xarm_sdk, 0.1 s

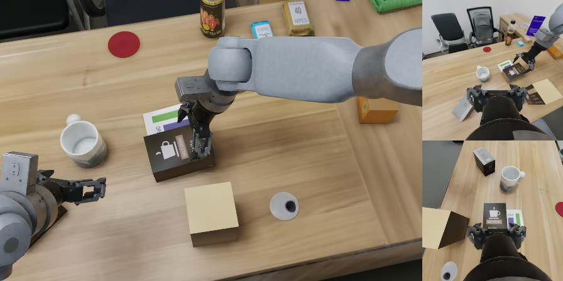R 530 30 90, -3 38 -92, 100 8 0, 102. L 436 240 236, 54 -20 -82, -34 -94 0, 102. Camera 113 49 1013, 40 -8 -91, -20 -98 0
right.set_servo_cartesian([529.7, 29.7, 89.8, 179.9, -22.6, 94.8])
right.set_gripper_position(850)
left.set_servo_cartesian([436.4, 240.3, 236.1, 179.8, -34.9, -20.0])
left.set_gripper_position(848)

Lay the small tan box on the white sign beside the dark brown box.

right.set_servo_cartesian([513.1, 9.3, 136.0, 181.4, -25.7, 93.6])
left.set_servo_cartesian([436.3, 240.5, 235.9, 179.8, -34.8, -19.9])
left.set_gripper_position(850)
